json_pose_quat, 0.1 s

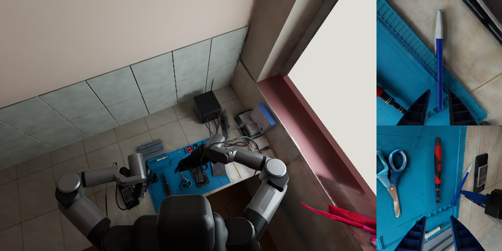R 307 7 110, -22 60 -77, -26 72 64, 31. L 286 174 38, 0 0 -100, 34 94 0, 23. Camera 75 -42 1254, 39 -1 -92, -5 -100 -1
{"right": {"position": [0.307, 0.007, 0.110], "rotation": [0.059, 0.163, -0.926, -0.335], "gripper": 0.031}, "left": {"position": [0.286, 0.174, 0.038], "rotation": [0.001, 0.172, 0.985, -0.001], "gripper": 0.023}}

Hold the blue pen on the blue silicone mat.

{"right": {"gripper": 0.030}, "left": {"position": [0.285, 0.175, 0.033], "rotation": [0.001, 0.171, 0.985, -0.001], "gripper": 0.022}}
